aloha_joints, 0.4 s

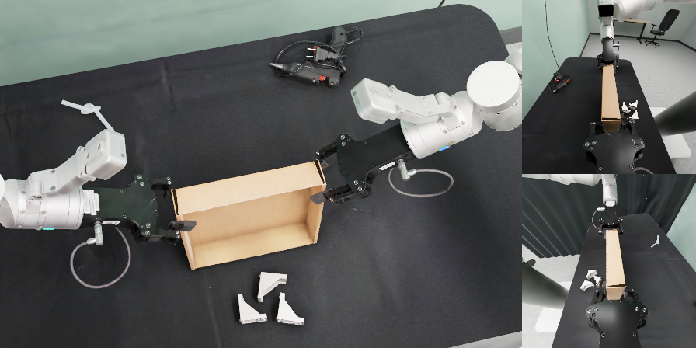R joints 89 46 -109 -71 69 -3 63, 467 -101 178, -6 87 -50, 99 0 -11, 37. L joints -74 48 85 -74 -54 7 -65, 465 90 183, -5 -87 -49, -100 0 10, 38. Camera 173 42 976, 37 -8 -92, -21 -98 0
[-1.295, 0.842, 1.478, -1.287, -0.947, 0.123, -1.129, 0.54, 1.545, 0.801, -1.894, -1.232, 1.206, -0.047, 1.091, 0.53]

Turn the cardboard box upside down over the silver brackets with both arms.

[-1.266, 1.014, 1.467, -1.571, -0.878, 0.052, -0.942, 0.44, 1.581, 0.964, -1.897, -1.496, 1.072, -0.127, 0.919, 0.46]
